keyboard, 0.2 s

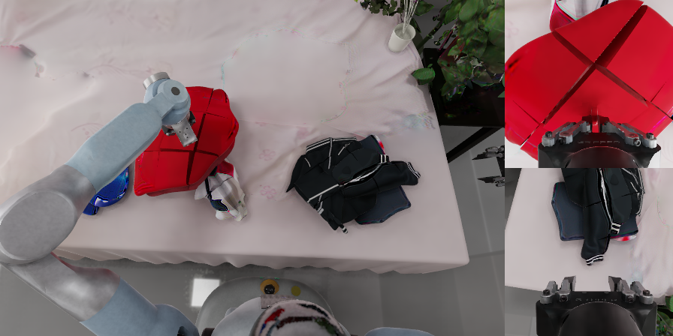R 578 787 294, -6 96 26, -23 -27 94, 49. L -212 890 457, -10 96 27, -87 4 -49, 10. Camera 1127, 0 94 35, 100 0 0

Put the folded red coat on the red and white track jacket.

R> z2 L> d2 f11 w1 k1 x10
